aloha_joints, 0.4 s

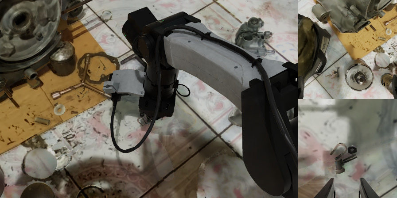R joints 29 123 97 -62 0 -53, 365 -81 45, 2 1 -100, 99 -15 2, 28. L joints 12 78 97 -84 7 11, 275 316 299, 44 -4 -90, -2 -100 3, 98. Camera -9 -5 714, 51 -8 -85, -4 -100 7
[0.205, 1.359, 1.695, -1.473, 0.125, 0.187, 1.00, 0.500, 2.151, 1.686, -1.083, -0.001, -0.916, 0.28]

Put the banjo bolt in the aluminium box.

[0.205, 1.359, 1.695, -1.473, 0.125, 0.187, 1.00, 0.504, 2.164, 1.639, -1.061, 0.000, -0.948, 0.28]
